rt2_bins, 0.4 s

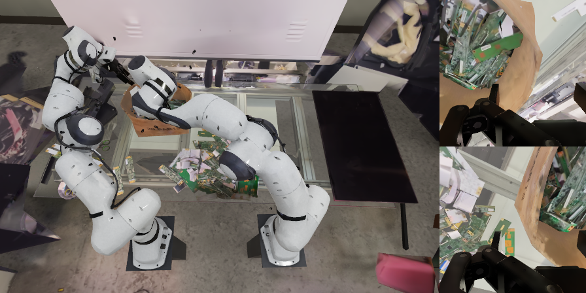R 526 220 257, 13 -13 -98, 91 40 7, 88. L 748 445 234, 7 -44 -89, 88 45 -15, 87. Camera -148 -1 1168, 46 -2 -89, -2 -100 1

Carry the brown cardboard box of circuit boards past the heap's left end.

0 112 130 154 128 128 128 0 112 136 153 128 128 128 1
